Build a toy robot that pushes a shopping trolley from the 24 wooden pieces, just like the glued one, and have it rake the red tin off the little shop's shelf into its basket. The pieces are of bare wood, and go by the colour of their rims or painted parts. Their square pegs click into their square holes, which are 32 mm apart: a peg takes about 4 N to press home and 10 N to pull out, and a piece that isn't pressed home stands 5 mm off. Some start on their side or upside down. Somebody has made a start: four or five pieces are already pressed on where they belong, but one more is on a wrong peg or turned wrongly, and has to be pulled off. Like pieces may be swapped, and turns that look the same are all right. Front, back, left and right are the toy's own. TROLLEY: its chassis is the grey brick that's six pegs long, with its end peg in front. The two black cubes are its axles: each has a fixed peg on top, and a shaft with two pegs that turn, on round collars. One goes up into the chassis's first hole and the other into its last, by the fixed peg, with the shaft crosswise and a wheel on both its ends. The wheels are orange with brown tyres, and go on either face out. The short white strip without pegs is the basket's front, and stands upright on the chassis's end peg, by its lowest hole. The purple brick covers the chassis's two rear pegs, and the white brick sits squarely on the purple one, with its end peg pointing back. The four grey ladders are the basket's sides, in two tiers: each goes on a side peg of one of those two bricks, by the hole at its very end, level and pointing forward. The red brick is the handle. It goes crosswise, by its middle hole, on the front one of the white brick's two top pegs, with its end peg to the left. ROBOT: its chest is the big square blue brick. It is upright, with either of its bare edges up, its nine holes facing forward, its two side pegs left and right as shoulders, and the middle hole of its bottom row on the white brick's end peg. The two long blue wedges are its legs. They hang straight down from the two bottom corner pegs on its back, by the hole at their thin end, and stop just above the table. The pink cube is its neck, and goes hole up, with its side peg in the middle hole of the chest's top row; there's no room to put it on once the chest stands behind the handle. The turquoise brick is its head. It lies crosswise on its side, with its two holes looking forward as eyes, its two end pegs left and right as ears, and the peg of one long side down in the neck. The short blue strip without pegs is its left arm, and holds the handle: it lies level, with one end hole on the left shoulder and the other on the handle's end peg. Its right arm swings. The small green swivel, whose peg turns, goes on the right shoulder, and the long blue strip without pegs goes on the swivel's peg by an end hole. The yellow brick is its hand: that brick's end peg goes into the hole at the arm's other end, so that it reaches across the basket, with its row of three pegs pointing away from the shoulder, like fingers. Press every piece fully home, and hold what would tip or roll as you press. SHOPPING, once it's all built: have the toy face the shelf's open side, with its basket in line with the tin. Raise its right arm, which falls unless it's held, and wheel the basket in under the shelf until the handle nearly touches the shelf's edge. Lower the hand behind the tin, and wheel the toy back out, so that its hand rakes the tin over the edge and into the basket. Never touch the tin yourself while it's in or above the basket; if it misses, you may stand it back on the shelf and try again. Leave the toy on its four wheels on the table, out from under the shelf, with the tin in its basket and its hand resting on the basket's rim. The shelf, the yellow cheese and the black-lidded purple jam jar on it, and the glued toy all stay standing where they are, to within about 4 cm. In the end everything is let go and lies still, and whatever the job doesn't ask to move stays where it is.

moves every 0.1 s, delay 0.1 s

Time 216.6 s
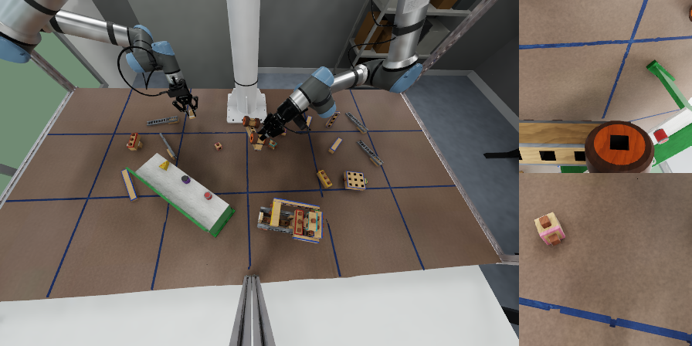C565 R413676419516593467404506471032 L507636354430559459526468409031

R509484491491493496490 L492497499508491503490
R510483490490492496490 L491497499509490504490
R511482489489491496490 L490496499510490505490
R509485491491493497490 L492497499508492504490
R509485491490493497490 L492497500508492504490
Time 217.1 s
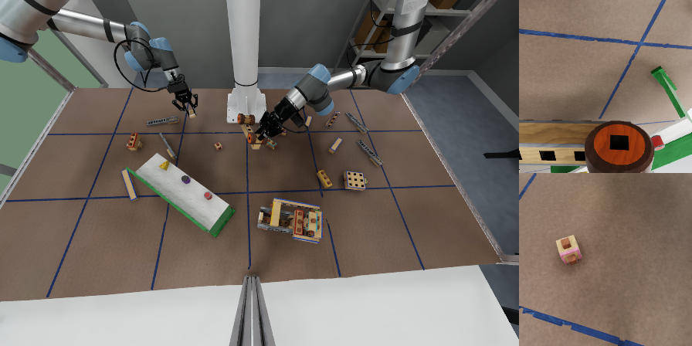C565 R416671416522589459407506463032 L504635353432560458536477410031

R509485491490493497490 L492497500509492504490
R510483489489492497490 L492496500509491504490
R511482489489491496490 L491496499510490504490
R509485491491493497490 L492497499508492503490
R509485490491493497490 L492497499508491503490
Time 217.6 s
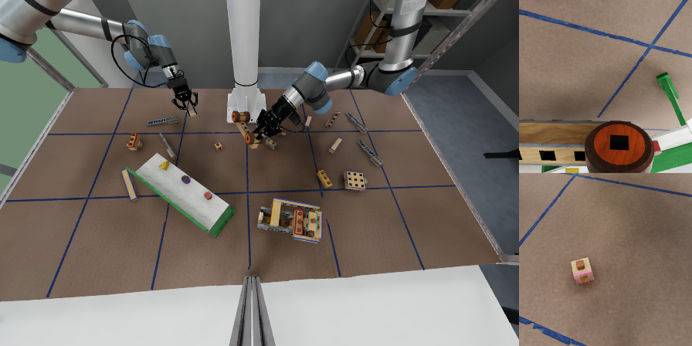C565 R419666413529583452411505456032 L502634353433561458545487411031

R508486490490493497490 L492497500509491504490
R509485489490492497490 L491496500509491504490
R510484488489491497490 L491496500510490504490
R509486490491492497490 L492496500508492504490
R509486490491493497490 L492496499508491504490
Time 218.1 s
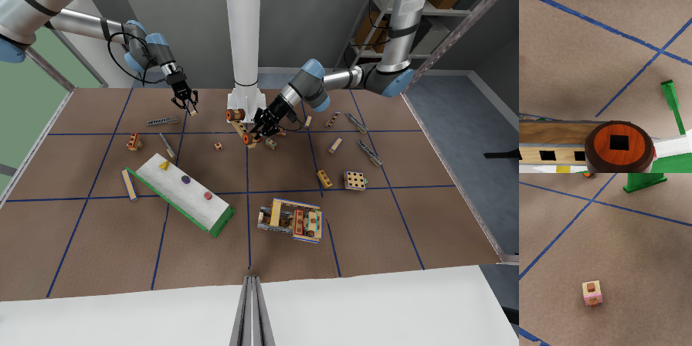C565 R422661410535577446414503448032 L500633353435563457553497415031

R509485489490493497490 L491496499508491504490
R510485489490492497490 L491496499509491504490
R510484488489492497490 L490496499510490504490
R510486490490493497490 L491497500509492503490
R510485489490493497490 L491496500509492503490
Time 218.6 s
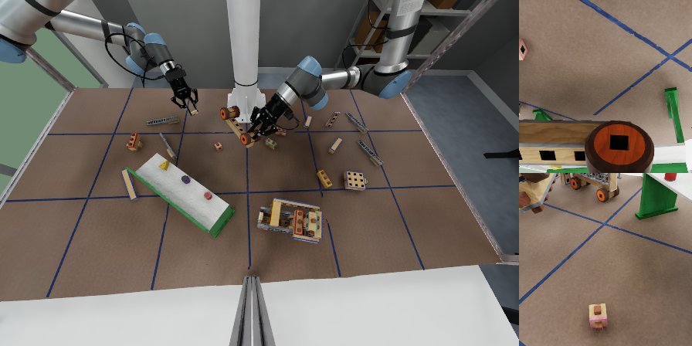C565 R425656406542570442419500442032 L497632352437564457561507421031

R510485489490493497490 L490496500509492504490
R511484488490492497490 L489496500509491504490
R511483487490492497490 L488496500509491504490
R510484488491493497490 L489496500508491504490
R510484488490493497490 L489496500508492504490
